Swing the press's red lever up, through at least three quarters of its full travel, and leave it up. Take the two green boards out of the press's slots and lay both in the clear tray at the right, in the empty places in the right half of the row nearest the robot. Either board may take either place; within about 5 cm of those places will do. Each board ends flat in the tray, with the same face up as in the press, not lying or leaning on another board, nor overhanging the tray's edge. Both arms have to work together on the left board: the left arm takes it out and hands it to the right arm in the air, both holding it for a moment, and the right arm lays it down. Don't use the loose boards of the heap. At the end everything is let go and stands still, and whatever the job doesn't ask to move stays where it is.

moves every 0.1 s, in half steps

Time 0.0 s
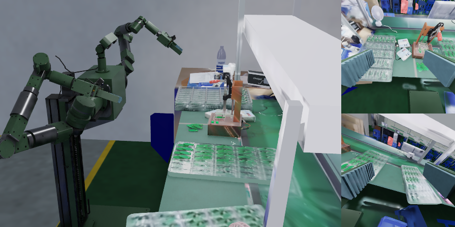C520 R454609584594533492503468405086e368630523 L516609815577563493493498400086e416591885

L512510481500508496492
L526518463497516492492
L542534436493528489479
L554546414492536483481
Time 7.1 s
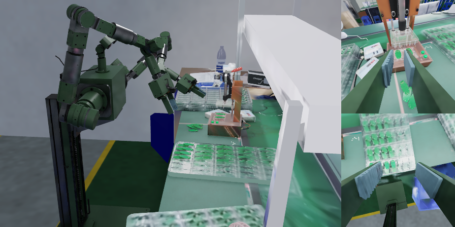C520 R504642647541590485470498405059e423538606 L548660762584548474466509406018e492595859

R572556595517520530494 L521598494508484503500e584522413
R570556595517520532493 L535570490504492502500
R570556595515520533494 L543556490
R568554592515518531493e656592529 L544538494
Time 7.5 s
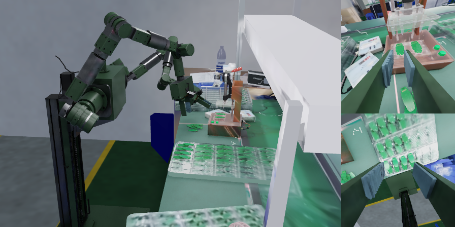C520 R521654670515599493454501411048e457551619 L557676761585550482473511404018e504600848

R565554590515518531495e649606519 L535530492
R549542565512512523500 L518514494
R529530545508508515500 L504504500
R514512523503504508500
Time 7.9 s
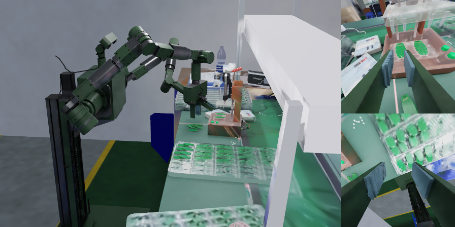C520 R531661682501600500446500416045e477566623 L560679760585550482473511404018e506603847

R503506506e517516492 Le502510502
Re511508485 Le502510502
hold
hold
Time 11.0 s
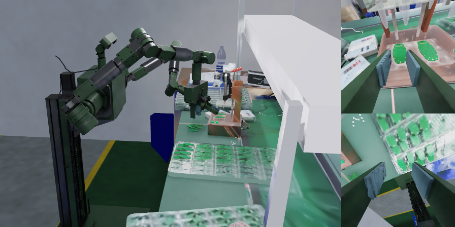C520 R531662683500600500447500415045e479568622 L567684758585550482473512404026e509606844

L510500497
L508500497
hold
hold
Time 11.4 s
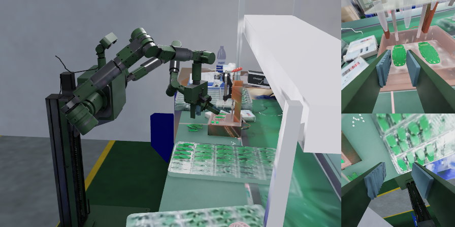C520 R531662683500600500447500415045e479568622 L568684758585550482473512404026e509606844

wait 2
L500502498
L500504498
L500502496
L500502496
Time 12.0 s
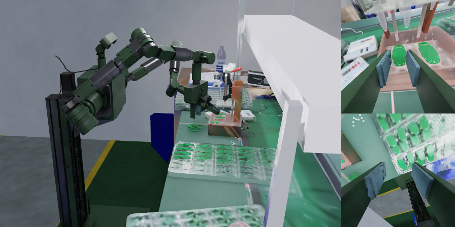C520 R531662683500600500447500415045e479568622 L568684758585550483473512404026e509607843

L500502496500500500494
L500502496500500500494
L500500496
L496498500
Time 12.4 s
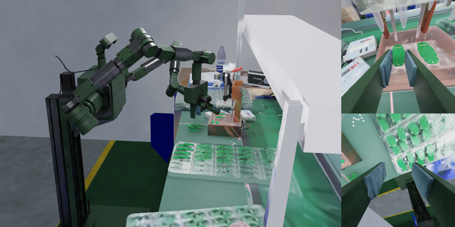C520 R531662683500600500447500415045e479568622 L568684757585550482473512404021e509607843

hold
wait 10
L500500502500500500506
L500498502500500500506
L498496502
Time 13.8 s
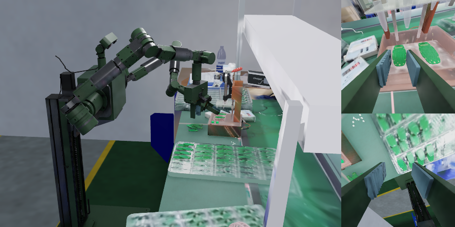C520 R531662683500600500447500415045e479568622 L568684758585550483473512404026e509607843

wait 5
L502502500
L504502498
hold
L500502498
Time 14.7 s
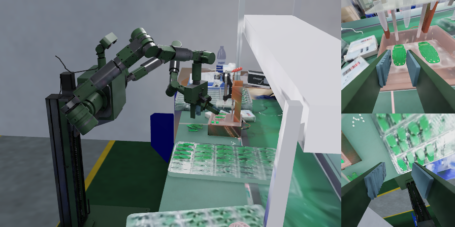C520 R531662683500600500447500415045e479568622 L568684758585550483473512404026e509606843

L500502498500500500494
L500500498500500500494
hold
hold
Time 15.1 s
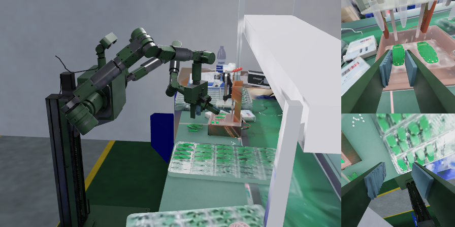C520 R531662683500600500447500415045e479568622 L568684757585550482473512405022e509607843

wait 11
L500498502488494503500
L500496502478486504500
L500496502474484505500
L500498500475486507500
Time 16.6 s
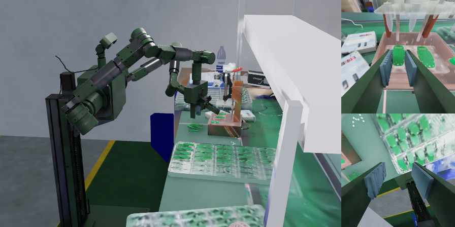C520 R531662683500600500447500415045e479568622 L568683758585550482480499402021e509609845

L500500498486492503500
L500500496
L499500494
L499498492
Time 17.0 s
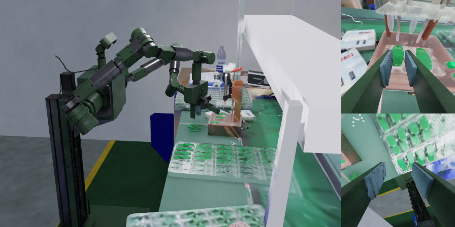C520 R531662683500600500447500415045e479568622 L568683757585550482484493402021e509610845

L499496494
L500492498
L498486500504502500500
L496480500508506499500
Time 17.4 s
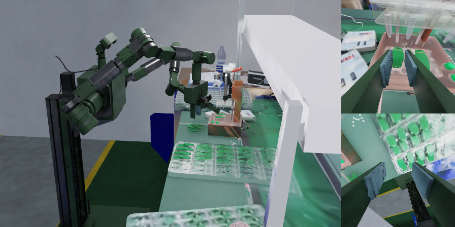C520 R531662683500600500447500415045e479568622 L568681756584551483483494402021e509609844

L486480501512508497500e492486505
L476482502516508496500e494488505
L484490502510506497500
L496496500
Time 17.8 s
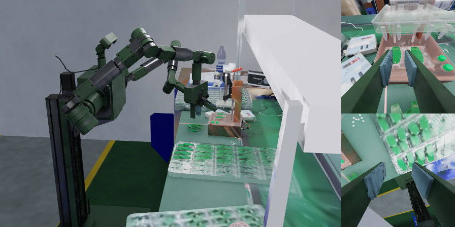C520 R531662683500600500447500415045e479568622 L564679756584551482478502403021e508606845

hold
hold
hold
R501502514 L477498506500502500500
R503506528 L453496511500506500500
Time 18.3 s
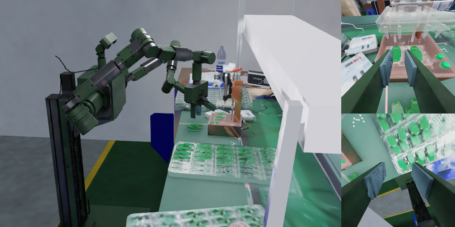C520 R531662684500600500446500416045e480569623 L561678757584550481476502403021e508607846

R503508534 L429494497502512500500
R503508534e521526512 L414494485504516500500
R503508534e523528510 L426492441504516498500
R503508534 L444490401502516498500
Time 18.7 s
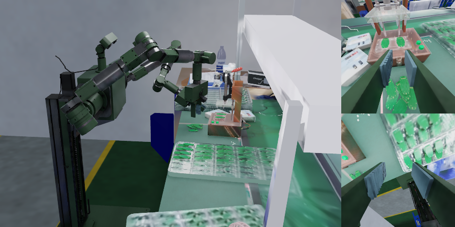C520 R532664692500600500446500416045e483573628 L546677749582550473466505406021e509605840

R503508534 L450488382504520498500e546474379
R501508534 L450490382504520500500
R501508532 L450492382504518500500
R503508532e512522517 L450490382504518498500
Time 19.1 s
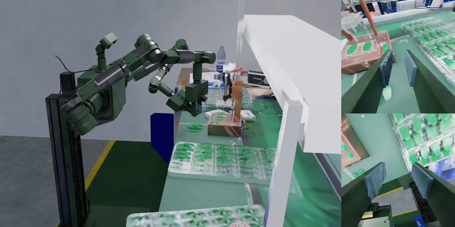C520 R532665699500600500446500416045e484576633 L535675724578551463454507412021e516600815

R502506518e513518505 L452490386504518498500
R498502504 L453492392504516500500
L466494419502512500500
L476494446502508500500e499500454
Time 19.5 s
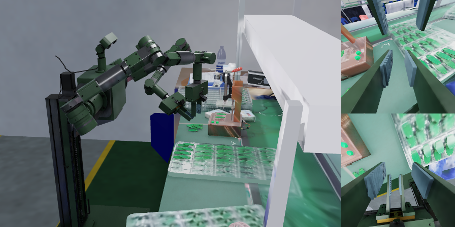C520 R532666700500600500447500415045e486579634 L527673705574551456445509417021e517595795

L487498475
L495500492
hold
hold
L496500519
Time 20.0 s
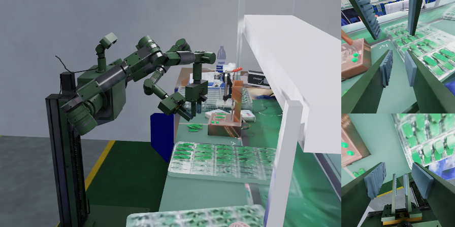C520 R532666700500600500447500415045e486579634 L526672704574551456444510417021e517596794

L489500535500498500500
L513500565500490500500
L537500591500486500500
L551500605500482500500
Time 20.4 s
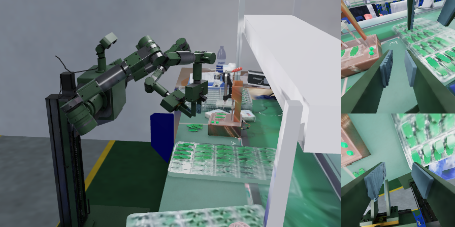C520 R532666700500600500447500415045e486579634 L530673719577551462451510413021e516597806

L551500607500482498500
L549500608502482498500
L549500608502482500500
L551498607500482500500e468532624
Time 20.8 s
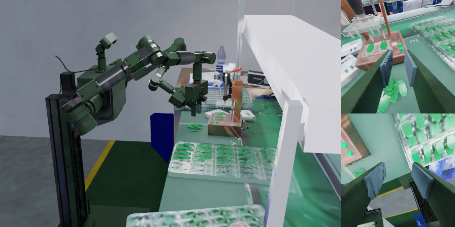C520 R532666700500600500447500415045e486579634 L541672741582550473463511408021e513600829

L549498610500482500500e460538625
L550506597500484500500
L552510581500486500500
L553520545500492500500
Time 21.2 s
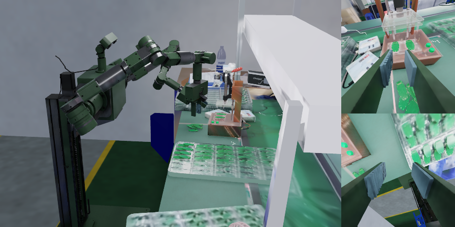C520 R532666700500600500447500415045e486579634 L550673759584550481471512405021e506606848

L554530515
L546530499
L536526496
L518514496
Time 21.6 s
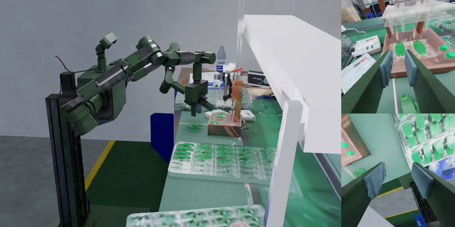C520 R532666700500600500447500415045e486579634 L560679760585550482473511404021e506611850

L504506500
hold
hold
L511510493474484505500
L521520488449470511500
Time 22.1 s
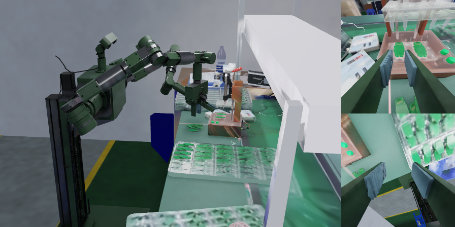C520 R532666700500600500447500415045e486579634 L562681759585550482480498402021e507614850

L517522486469482509500
L511516491494496503500
L505506493
hold
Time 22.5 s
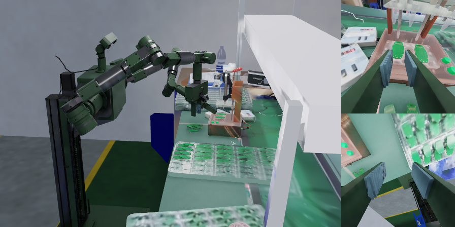C520 R532666700500600500447500415045e486579634 L564683758585550483486489402021e509618849

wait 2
L500500500
L502496500
L502498498
hold
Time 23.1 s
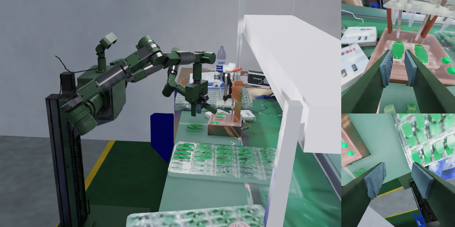C520 R532666700500600500447500415045e486579634 L564683758584551483486490402021e509618848

hold
hold
L506500497
L510504497
L510504497
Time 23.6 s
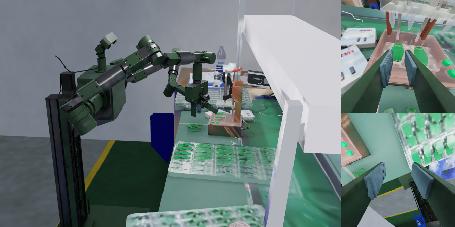C520 R532666700500600500447500415045e486579634 L566683757585550482486489402021e509618848

L508504499
L504502500
L500500500
L498502500500500500506
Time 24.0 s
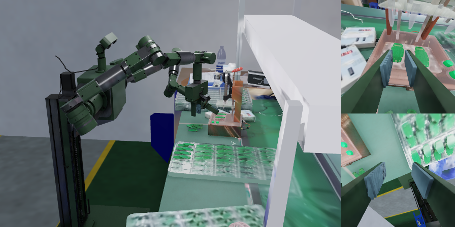C520 R532666700500600500447500415045e486579634 L566684757585550482486489402023e509618848

L500500502500500500506
hold
Le498510504
Le500510504
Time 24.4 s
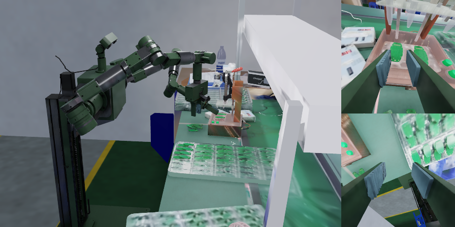C520 R532666700500600500447500415045e486579634 L566684757584551482485489402027e509619848

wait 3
L498500500
L496498500
L499500506
L503500510
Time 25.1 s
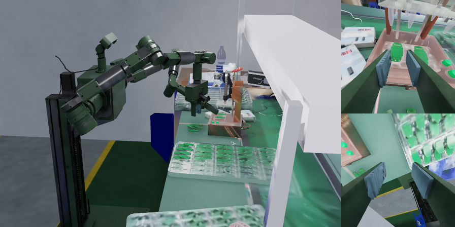C520 R532666700500600500447500415045e486579634 L566684757584550481485488402027e509619849

L503500508
L500500504
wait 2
L502498502
L504498502
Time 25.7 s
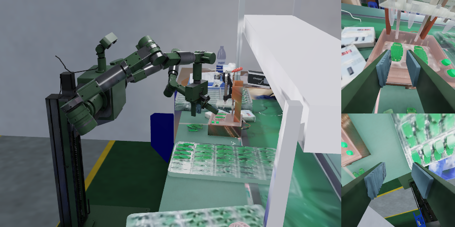C520 R532666700500600500447500415045e486579634 L566683757584551480484488402027e508620850

L506500501
L508500501
L508500499
L508500499
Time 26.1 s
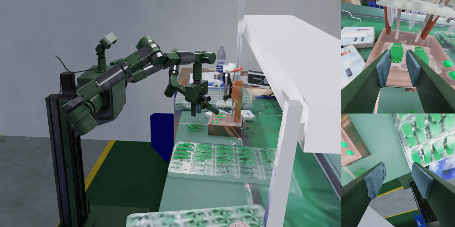C520 R532666700500600500447500415045e486579634 L567684757584551481485488402026e508619849

L510500501
L510500499
L508498499
hold
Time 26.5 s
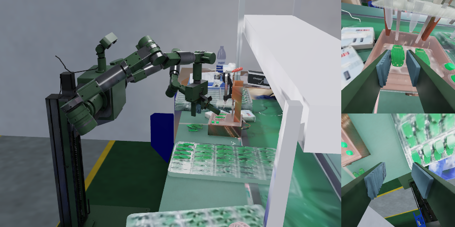C520 R532666700500600500447500415045e486579634 L569684756584551481485488402026e509619849

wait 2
L502500502
L502502504
L500502504
L500502504
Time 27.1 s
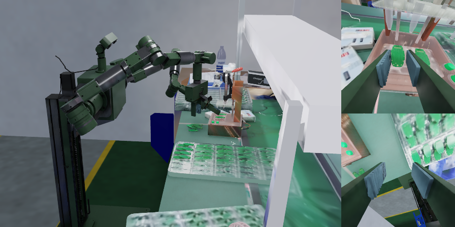C520 R532666700500600500447500415045e486579634 L569684756584551480484488402026e509619849

L502500504500500500494
L502500502500500500494
hold
hold
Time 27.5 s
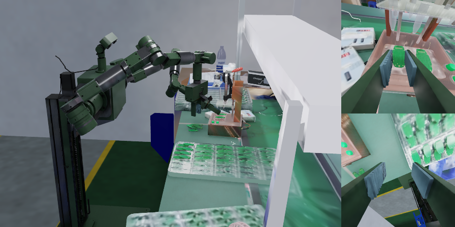C520 R532666700500600500447500415045e486579634 L569684757584551481485488402021e508619850

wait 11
L498498500500500500507
L498498498500500500507
hold
L498500500
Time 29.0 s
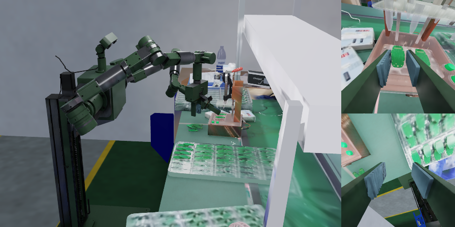C520 R532666700500600500447500415045e486579634 L569684756584551480484488402026e508619849

hold
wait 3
L498502502
L498504502
L498504502
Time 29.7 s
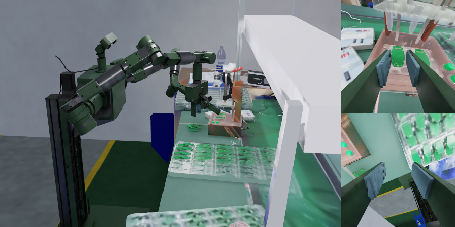C520 R532666700500600500447500415045e486579634 L569684756584550480484488402026e508619850

L498502502
L500500502500500500494
L500500502500500500494
hold
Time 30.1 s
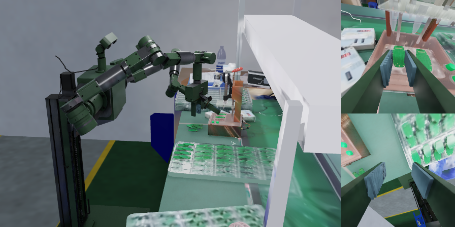C520 R532666700500600500447500415045e486579634 L569684757584550481485488402021e508620850

hold
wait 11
L500498500500500500507
L498496498500500500507
L498496498
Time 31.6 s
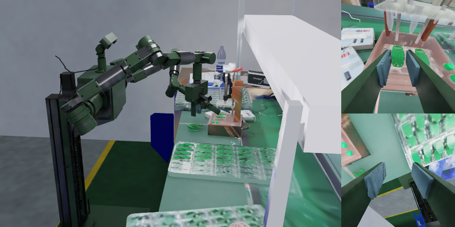C520 R532666700500600500447500415045e486579634 L569684757584550480484488402026e508620850

L498498500
hold
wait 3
L502504502
L502506502
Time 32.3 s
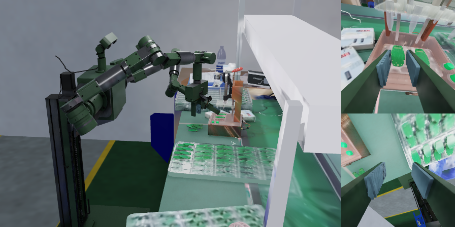C520 R532666700500600500447500415045e486579634 L568683757584550480484488402026e508619850

L502504502
hold
L500502502500500500494
L500500502500498500494
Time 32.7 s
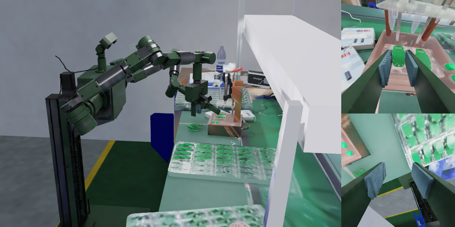C520 R532666700500600500447500415045e486579634 L569684757584550481485488402022e508620850

hold
hold
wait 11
L500498500500500500507
L498496498500500500507
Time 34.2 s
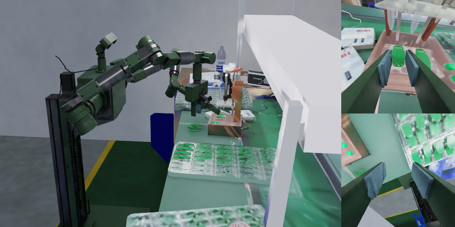C520 R532666700500600500447500415045e486579634 L569684757584550481485488402025e509620849

L498496498
L498498500
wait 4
L502502502
L504504502
hold
L500502502
L500500502500500500494
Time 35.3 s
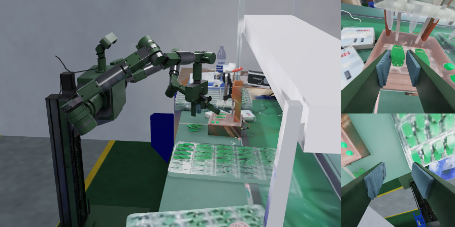C520 R532666700500600500447500415045e486579634 L568684757584550481485488402025e509620849

L502500502500500500494
hold
hold
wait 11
L500498498512508497500
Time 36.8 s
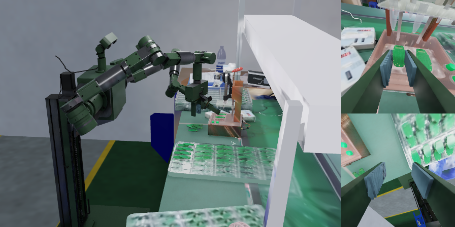C520 R532666700500600500447500415045e486579634 L569684757584550481484490402021e508619849

L500496498523514494500
L498496498526514495500
L500496498526514495500
L500498502514508497500
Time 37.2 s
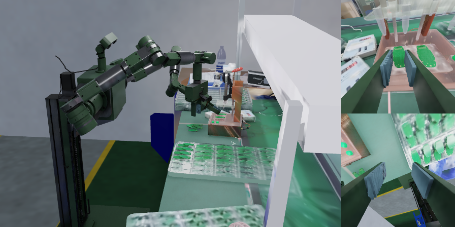C520 R532666700500600500447500415045e486579634 L569683757584550482475508404021e509615848

L501498506
L501500508
L501500506
L500496504
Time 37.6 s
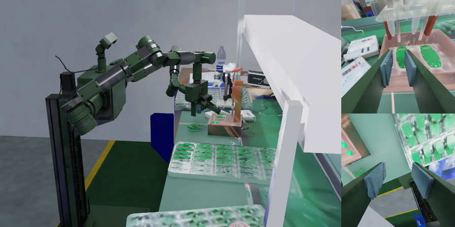C520 R532666700500600500447500415045e486579634 L570683759585550483475509404021e508615849

L500492502
L498486500496498502500
L496482500492496503500
L486480503486494501500
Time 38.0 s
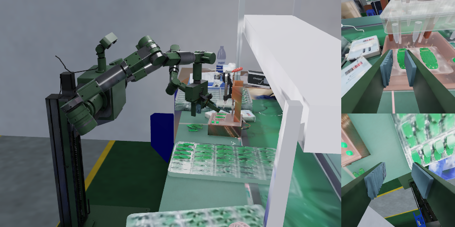C520 R532666700500600500447500415045e486579634 L569680760584551482477505403021e507614850

L477482506484492502500
L484490504492494503500
L496498500
Le500510504
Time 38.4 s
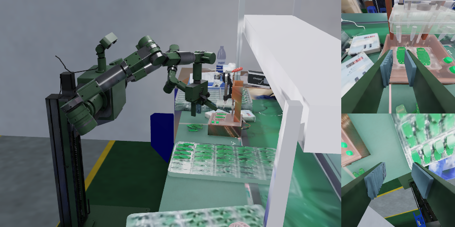C520 R532666700500600500447500415045e486579634 L566679760584551482479499402021e506614852

Le500510504
hold
hold
hold
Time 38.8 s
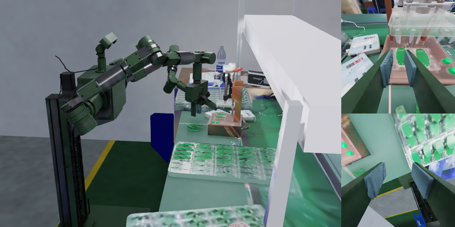C520 R532666700500600500447500415045e486579634 L566678760584551482479499402021e506615852

hold
L499510490490496501500
L498520484482490504500
L497522488486492503500
L497516492492496501500
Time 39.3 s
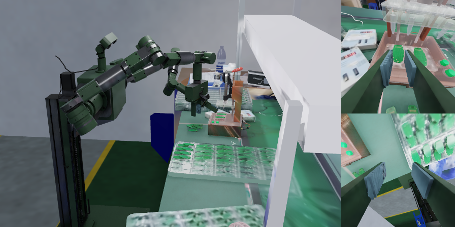C520 R532666700500600500447500415045e486579634 L565682758584551482485490402021e508619850

L500508496
hold
hold
hold
L502504500
